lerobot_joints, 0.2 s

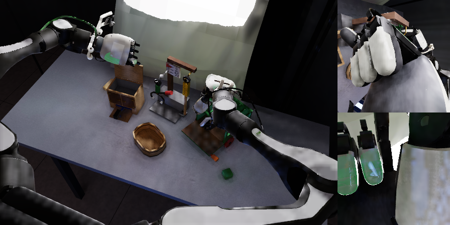R joints -16 -65 59 -88 -34 52, 494 -48 150, 3 70 -71, -100 6 1, 34, tips 30 102 77, 34 46 83, 26 77 6, 42 73 -5, 58 70 -17. L joints 12 -53 91 97 -61 30, 543 250 207, 41 3 -91, 6 -100 0, 38, tips 18 -100 73, 21 -41 88, 10 -74 11, 26 -74 1, 43 -74 -10. Camera -126 -221 880, 57 27 -77, 41 -91 0
{"right_j1.pos": -16.0, "right_j2.pos": -65.3, "right_j3.pos": 59.1, "right_j4.pos": -87.7, "right_j5.pos": -33.6, "right_j6.pos": 52.3, "right_grip.pos": 36, "right_thumb_x.pos": 30.4, "right_thumb_y.pos": 102.5, "right_thumb_z.pos": 77.1, "right_index_x.pos": 34.2, "right_index_y.pos": 45.7, "right_index_z.pos": 83.1, "right_middle_x.pos": 25.8, "right_middle_y.pos": 76.7, "right_middle_z.pos": 6.3, "right_ring_x.pos": 42.5, "right_ring_y.pos": 73.1, "right_ring_z.pos": -5.3, "right_little_x.pos": 58.1, "right_little_y.pos": 70.4, "right_little_z.pos": -16.9, "left_j1.pos": 11.7, "left_j2.pos": -52.5, "left_j3.pos": 90.6, "left_j4.pos": 97.3, "left_j5.pos": -61.3, "left_j6.pos": 30.0, "left_grip.pos": 40, "left_thumb_x.pos": 17.9, "left_thumb_y.pos": -100.4, "left_thumb_z.pos": 73.4, "left_index_x.pos": 20.8, "left_index_y.pos": -40.8, "left_index_z.pos": 87.8, "left_middle_x.pos": 10.5, "left_middle_y.pos": -73.8, "left_middle_z.pos": 10.9, "left_ring_x.pos": 26.4, "left_ring_y.pos": -73.9, "left_ring_z.pos": 0.8, "left_little_x.pos": 42.7, "left_little_y.pos": -73.7, "left_little_z.pos": -9.7}

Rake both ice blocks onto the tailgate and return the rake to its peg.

{"right_j1.pos": -12.5, "right_j2.pos": -66.4, "right_j3.pos": 58.6, "right_j4.pos": -82.4, "right_j5.pos": -40.0, "right_j6.pos": 52.8, "right_grip.pos": 42, "right_thumb_x.pos": 30.4, "right_thumb_y.pos": 102.0, "right_thumb_z.pos": 77.1, "right_index_x.pos": 34.3, "right_index_y.pos": 45.9, "right_index_z.pos": 83.0, "right_middle_x.pos": 25.8, "right_middle_y.pos": 76.7, "right_middle_z.pos": 6.3, "right_ring_x.pos": 42.5, "right_ring_y.pos": 73.1, "right_ring_z.pos": -5.3, "right_little_x.pos": 58.1, "right_little_y.pos": 70.4, "right_little_z.pos": -16.9, "left_j1.pos": 3.0, "left_j2.pos": -48.8, "left_j3.pos": 85.9, "left_j4.pos": 106.4, "left_j5.pos": -61.8, "left_j6.pos": 22.3, "left_grip.pos": 47, "left_thumb_x.pos": 18.0, "left_thumb_y.pos": -100.0, "left_thumb_z.pos": 73.3, "left_index_x.pos": 20.8, "left_index_y.pos": -41.2, "left_index_z.pos": 87.7, "left_middle_x.pos": 10.5, "left_middle_y.pos": -73.8, "left_middle_z.pos": 10.9, "left_ring_x.pos": 26.4, "left_ring_y.pos": -73.9, "left_ring_z.pos": 0.8, "left_little_x.pos": 42.7, "left_little_y.pos": -73.7, "left_little_z.pos": -9.7}
